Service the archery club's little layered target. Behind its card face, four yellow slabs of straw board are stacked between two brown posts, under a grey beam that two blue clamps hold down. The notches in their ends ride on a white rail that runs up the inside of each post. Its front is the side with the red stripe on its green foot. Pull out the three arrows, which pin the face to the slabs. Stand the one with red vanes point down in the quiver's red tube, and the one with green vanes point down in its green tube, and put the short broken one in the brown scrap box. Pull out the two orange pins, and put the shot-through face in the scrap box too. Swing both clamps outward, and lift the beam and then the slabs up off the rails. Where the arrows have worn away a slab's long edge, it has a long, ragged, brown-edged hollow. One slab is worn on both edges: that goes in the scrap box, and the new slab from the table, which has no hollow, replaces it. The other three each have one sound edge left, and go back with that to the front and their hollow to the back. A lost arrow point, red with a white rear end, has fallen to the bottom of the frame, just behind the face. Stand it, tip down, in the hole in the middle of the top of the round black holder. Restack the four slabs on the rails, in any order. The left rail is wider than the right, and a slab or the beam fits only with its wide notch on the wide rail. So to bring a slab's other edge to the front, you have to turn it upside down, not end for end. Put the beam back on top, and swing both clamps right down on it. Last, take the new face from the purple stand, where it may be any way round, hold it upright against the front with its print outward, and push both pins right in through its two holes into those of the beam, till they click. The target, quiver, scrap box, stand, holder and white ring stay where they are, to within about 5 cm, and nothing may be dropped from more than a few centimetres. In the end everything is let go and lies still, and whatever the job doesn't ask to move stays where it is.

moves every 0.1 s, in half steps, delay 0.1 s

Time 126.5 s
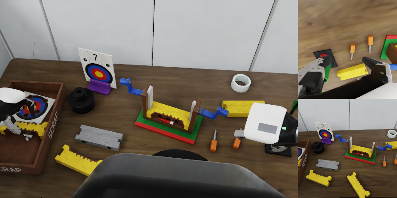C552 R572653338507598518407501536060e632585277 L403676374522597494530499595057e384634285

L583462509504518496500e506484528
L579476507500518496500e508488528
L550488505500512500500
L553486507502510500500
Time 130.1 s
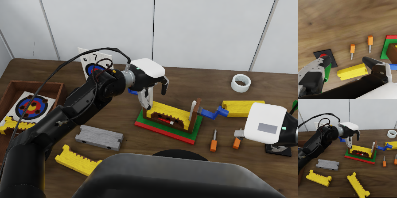C552 R572653338507598518407501536061e632585277 L507662385525596486571492570057e432638327

L559530514502492508500e573520508
L561534516501490510500e582522505
L556526499496496504500
L546524493496496504500
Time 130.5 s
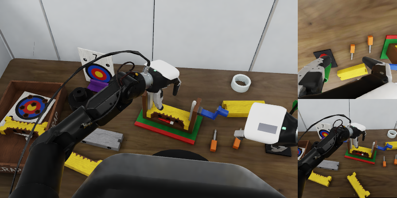C552 R572653338507598518407501536061e632585277 L517667387520597488568495573057e444641329

L534524496498494504500
L528526496498492504500e545526489
L526522494498494504500e545530485
L527518490
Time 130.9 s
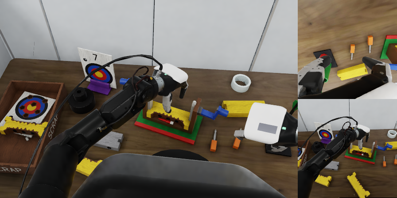C552 R572653338507598518407501536061e632585277 L522671387517598489565497576057e451643328

L520516493496498500500
L512514497
L510514497500496504500e531522484
L512512497e537526482
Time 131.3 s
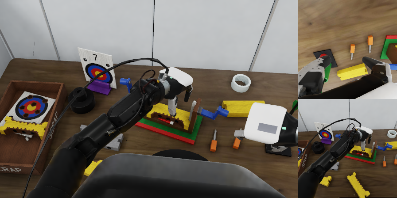C552 R572653338507598518407501536061e632585277 L525673387517598488564498577057e456646327

L521514489496498498500
L514510493
L504506500
hold
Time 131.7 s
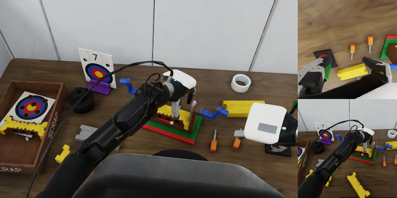C552 R572653338507598518407501536061e632585277 L527675385517598488563499578057e461649325

hold
hold
hold
hold
